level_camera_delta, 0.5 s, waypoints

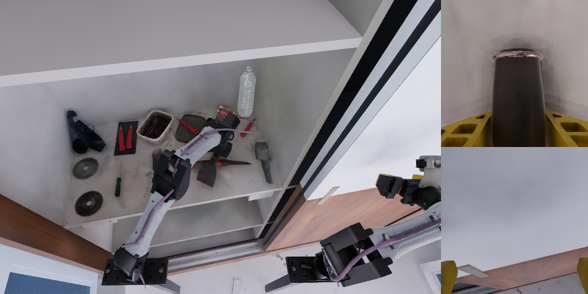R 512 596 306, -2 54 84, 100 4 -1, 94. L 3 882 587, -3 95 31, 90 16 -40, 36. Camera 906, 1 82 57, 100 -1 0

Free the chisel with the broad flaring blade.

R500500500 L493415460504519492464
